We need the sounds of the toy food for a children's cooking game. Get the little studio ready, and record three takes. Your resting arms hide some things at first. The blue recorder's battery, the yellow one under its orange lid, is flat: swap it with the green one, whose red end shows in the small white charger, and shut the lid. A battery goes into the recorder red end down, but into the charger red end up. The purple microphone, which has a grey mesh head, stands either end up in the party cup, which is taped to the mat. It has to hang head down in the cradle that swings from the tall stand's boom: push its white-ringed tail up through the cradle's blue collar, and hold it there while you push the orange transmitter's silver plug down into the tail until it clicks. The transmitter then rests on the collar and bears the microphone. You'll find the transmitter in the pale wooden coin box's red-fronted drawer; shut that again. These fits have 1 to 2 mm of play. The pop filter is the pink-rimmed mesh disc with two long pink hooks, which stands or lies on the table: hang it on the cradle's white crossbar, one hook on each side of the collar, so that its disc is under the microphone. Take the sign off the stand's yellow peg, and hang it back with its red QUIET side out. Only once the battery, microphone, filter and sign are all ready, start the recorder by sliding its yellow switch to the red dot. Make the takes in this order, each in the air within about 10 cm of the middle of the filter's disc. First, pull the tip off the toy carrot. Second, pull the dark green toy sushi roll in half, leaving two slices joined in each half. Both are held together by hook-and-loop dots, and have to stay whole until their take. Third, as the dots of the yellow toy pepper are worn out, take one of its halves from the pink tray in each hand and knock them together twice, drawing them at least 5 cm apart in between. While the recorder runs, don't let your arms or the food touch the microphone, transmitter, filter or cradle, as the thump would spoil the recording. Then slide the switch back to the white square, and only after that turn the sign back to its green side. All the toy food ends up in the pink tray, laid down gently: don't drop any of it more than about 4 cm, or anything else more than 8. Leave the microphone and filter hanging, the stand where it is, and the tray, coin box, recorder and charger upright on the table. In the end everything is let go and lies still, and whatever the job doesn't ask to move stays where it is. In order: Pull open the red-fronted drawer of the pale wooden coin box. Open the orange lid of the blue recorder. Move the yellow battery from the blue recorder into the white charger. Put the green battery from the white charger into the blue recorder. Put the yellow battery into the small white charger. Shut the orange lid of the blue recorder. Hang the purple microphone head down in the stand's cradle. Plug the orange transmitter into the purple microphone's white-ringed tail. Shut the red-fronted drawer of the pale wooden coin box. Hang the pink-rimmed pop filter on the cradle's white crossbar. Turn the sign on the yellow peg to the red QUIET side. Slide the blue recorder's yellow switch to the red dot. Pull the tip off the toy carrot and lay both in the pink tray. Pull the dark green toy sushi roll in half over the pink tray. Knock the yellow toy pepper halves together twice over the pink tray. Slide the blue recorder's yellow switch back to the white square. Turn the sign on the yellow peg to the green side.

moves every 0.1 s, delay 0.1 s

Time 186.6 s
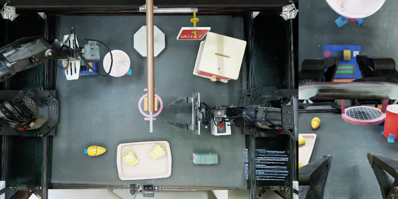C587 R516692244401517503502498600059 L441695294524597501493501600027

L498522502
L501511510501499500500
L504501516502500499500
L504497518
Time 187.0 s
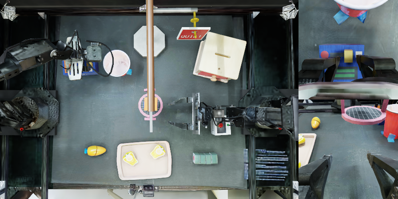C587 R516692244401517503502498600059 L440701295523597500492502600027

L503497519
L501497517
L500497516
L500497512
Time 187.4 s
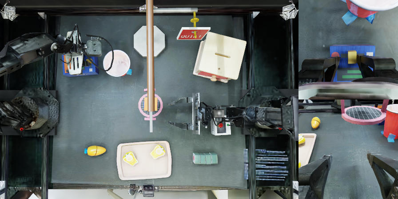C587 R516692244401517503502498600059 L440701300524597500493501600027

L501497507
L501497505
L502497504
L502477494
L502456485
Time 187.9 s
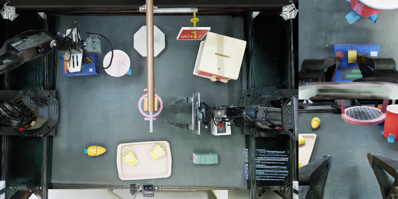C587 R516692244401517503502498600059 L440701301524597500492502600027

L500462473501501501507
L498480463501502504507
L496495458500502506500
L495500466499502505500
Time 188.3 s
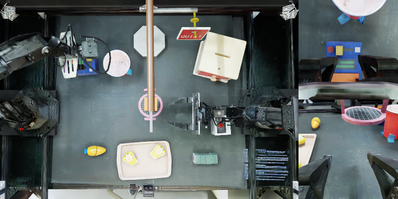C587 R516692244401517503502498600059 L439691293521598501491501600033

L495500466499503505500
L494499463500502506500
L495499458500503506500
L495499456500503506507
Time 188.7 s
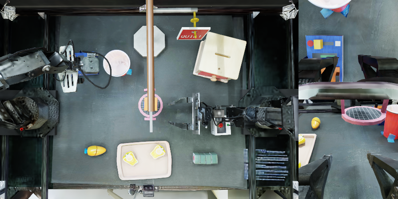C587 R516692244401517503502498600059 L438690281515599500491501600034

L494499456500502506507
L494499457500502507500
L494500457499503507500
L493501457499503507500
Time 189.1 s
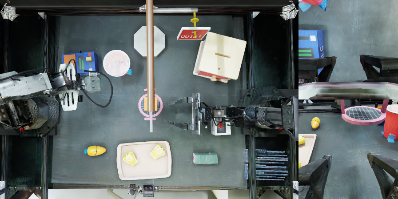C587 R516692244401517503502498600059 L436689267508600500492501600040

L493501459500503507500
L495502459500503507507
L497503458500502507507
L498503460500502506500
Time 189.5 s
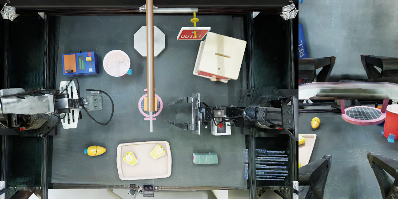C587 R516692244401517503502498600059 L435690252500600499492501600045

L499505460500502506514
L498507459500502506514
L497508459500502506508
L497508458500503506500
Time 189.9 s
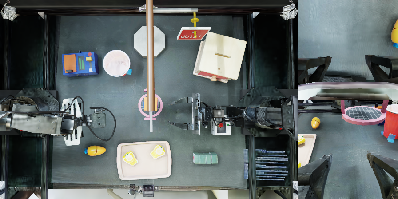C587 R516692244401517503502498600059 L434692239493600499493500600059

L496508458500502506500
L496508459500502505500
L496508458500502505500
L497508458500502505500
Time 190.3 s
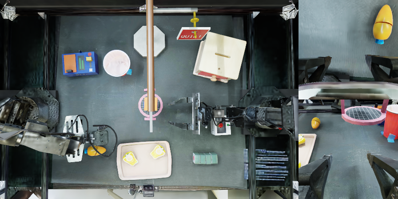C587 R516692244401517503502498600059 L432695225485599499493500600059

L497508460500502505500
L498505472500502503500
L498504477500501503500
L498503479500501503500
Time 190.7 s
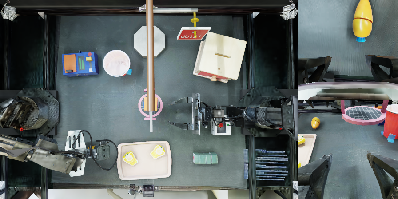C587 R516692244401517503502498600059 L431698214480598500495499600059

L498503479
L498502481499502502500
L498501485
L498501488
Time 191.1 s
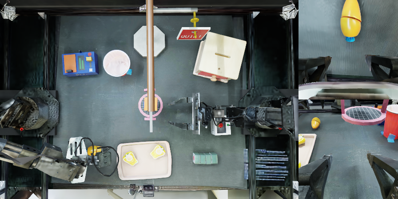C587 R516692244401517503502498600059 L431700208477597499495500600059

L499501489500501501500
L499501490
L499500491
L498500491
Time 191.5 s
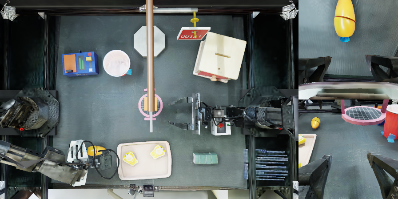C587 R516692244401517503502498600059 L431701205475597499495500600059

L498500491500501501500
L499500493
L499499495
L499498496
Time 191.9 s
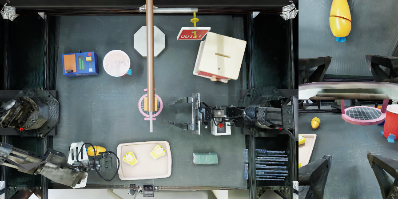C587 R516692244401517503502498600059 L430701203474597499495500600059

L499498497
L499499497
L498499497
L499499498
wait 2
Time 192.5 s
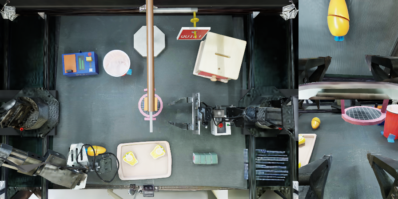C587 R516692244401517503502498600059 L430701202474597499496500600059

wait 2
L500495514501500498500
L501491529501500496500
L502488540501499494500
L502492532500498496500
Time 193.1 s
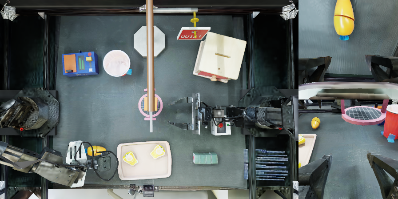C587 R516692244401517503502498600059 L430698207478597499497500600059

L501493532500498496494
L501492536501500496494
L503489543501499495500
L501493530501498497500
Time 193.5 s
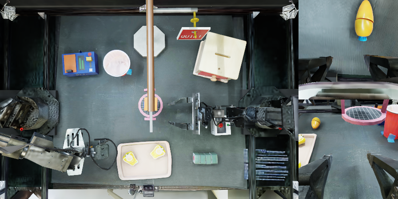C587 R516692244401517503502498600059 L432695218483599499496500600054

L500495531501498496500
L501495535501500496500
L503494543501499495500
L503496545501498494492
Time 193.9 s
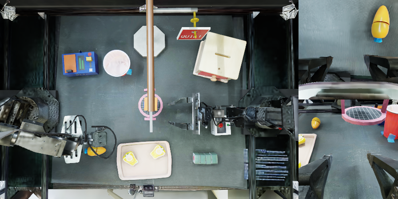C587 R516692244401517503502498600059 L433691229489599499496500600054

L502498545501498494492
L502499545501498494500
L502500545501498495500
L502501545501498495500
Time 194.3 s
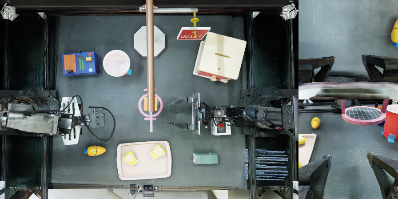C587 R516692244401517503502498600059 L435689244497600500495500600047

L503502544500499495500
L504501544500499494493
L505500543501498494493
L506500542501498494500
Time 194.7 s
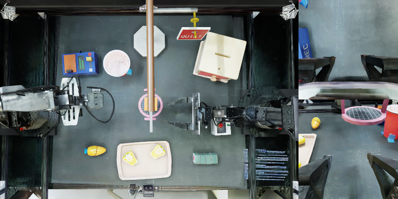C587 R516692244401517503502498600059 L436689259504600500495500600042

L506499531500498496500
L506499532500498496500
L506499536500499495500
L506499543500498494500
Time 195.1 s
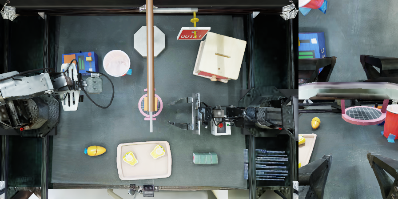C587 R516692244401517503502498600059 L438688270509600501495500600040

L504499531500498495500
L504499531500498495493
L505499535500499494493
L505498543500497493500
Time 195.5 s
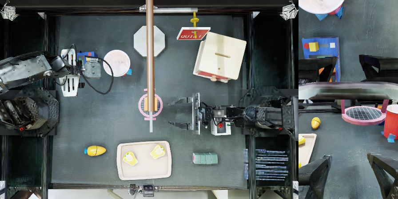C587 R516692244401517503502498600059 L439688281515599500495500600036

L504499531500497495500
L504502531500498495500
L506504535501499494500
L503505539501498494500
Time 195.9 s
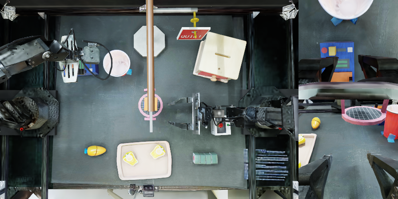C587 R516692244401517503502498600059 L441688292521598500494501600034

L500518525500497497500
L497531511499498499500
L497528502
L496527501
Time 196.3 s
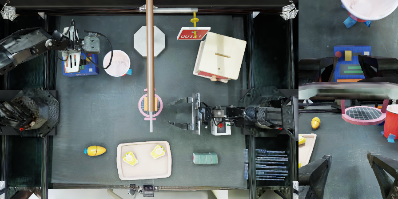C587 R516692244401517503502498600059 L441694300524597501493501600034

L496527504
L497518510
L498506515501498499500
L498500512
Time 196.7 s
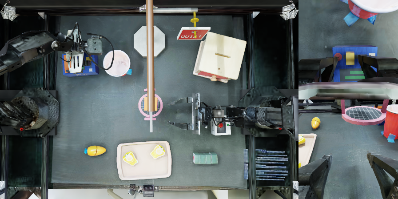C587 R516692244401517503502498600059 L441701301524597500493501600034

L500499509
L500499505
L500499505
L500476501
L500452498501499498500
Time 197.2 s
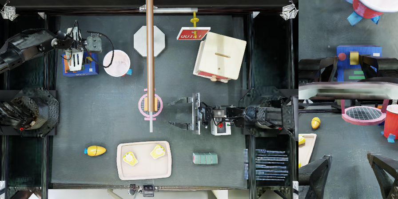C587 R516692244401517503502498600059 L441701303524597501493501600034

L498458483501500500500
L496478469500501503500
L497493458499502506500
L496500467498502505500
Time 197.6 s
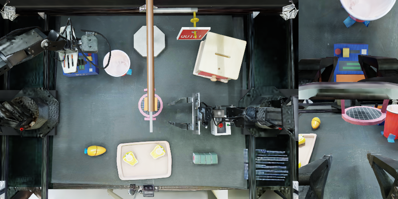C587 R516692244401517503502498600059 L440689297523597502491500600034

L496502467499502505500
L495503464499500506500
L497503458499502507500
L497503456499502507506
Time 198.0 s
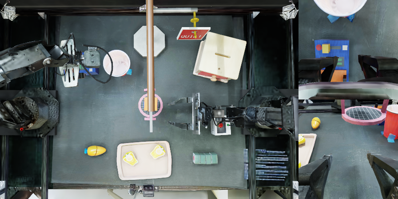C587 R516692244401517503502498600059 L440688285517599501491501600034

L496504457499502507506
L495504458500502507500
L495504457500502507500
L495503457499502507500
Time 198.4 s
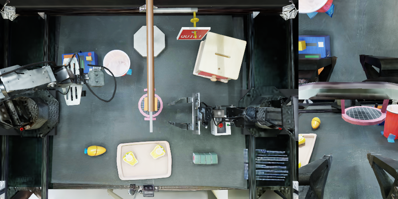C587 R516692244401517503502498600059 L440689271509600500492500600039

L495503458499502507500
L496503459499502507507
L499502458500502507507
L500502459500502507500
